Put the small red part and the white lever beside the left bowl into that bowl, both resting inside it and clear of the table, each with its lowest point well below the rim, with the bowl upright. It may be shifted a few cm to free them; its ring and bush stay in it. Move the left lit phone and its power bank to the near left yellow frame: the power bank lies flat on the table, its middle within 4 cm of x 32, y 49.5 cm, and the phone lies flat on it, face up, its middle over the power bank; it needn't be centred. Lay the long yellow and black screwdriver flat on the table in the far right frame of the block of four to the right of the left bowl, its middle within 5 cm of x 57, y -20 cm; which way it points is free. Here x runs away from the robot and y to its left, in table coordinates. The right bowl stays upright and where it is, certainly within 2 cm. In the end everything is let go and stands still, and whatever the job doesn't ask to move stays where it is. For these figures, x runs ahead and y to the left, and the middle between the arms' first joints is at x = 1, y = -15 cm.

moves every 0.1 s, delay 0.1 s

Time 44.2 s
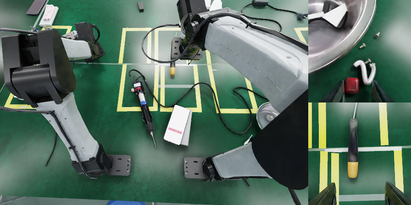C569 R527602343499587550600503496056 L416634376460570559583500556031

L491513505498500500494
L491513505498500500494
L493512502498500500488
L497508501499501500488
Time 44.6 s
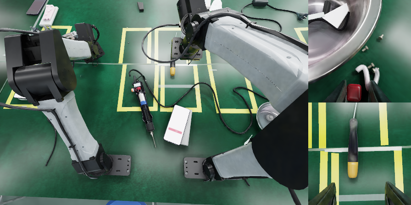C569 R527602343499587550600503496056 L414636377459570558582501557024

L500504501499501500488
L501504500499501499491
L501504500499501499492
L501504499499501499495
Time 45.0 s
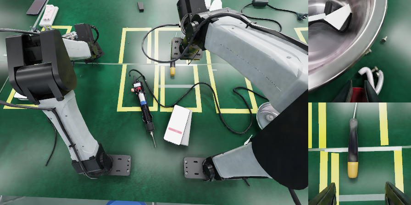C569 R527602343499587550600503496056 L413637378458570558582501557014

L501504499499500499495
L506491496499500499504
L510477494
L510458494
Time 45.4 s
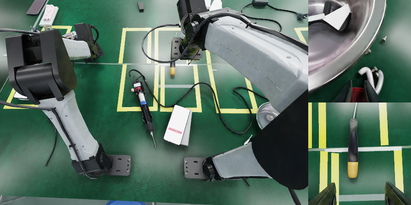C569 R527602343499587550600503496056 L413637378459571557582501557014

L508437497
L506428504506500501500
L504420512511500502500
L505433512511500502500
